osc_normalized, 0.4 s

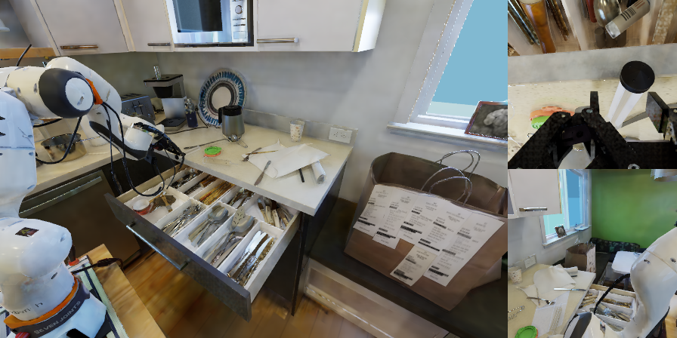R 609 413 27, 70 -2 -71, 3 100 -1, 50. Camera 143 -556 535, 62 58 -53, 67 -74 -2

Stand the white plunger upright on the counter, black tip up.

[0.001, -0.003, -0.002, 0.000, 0.000, 0.000, -0.06]
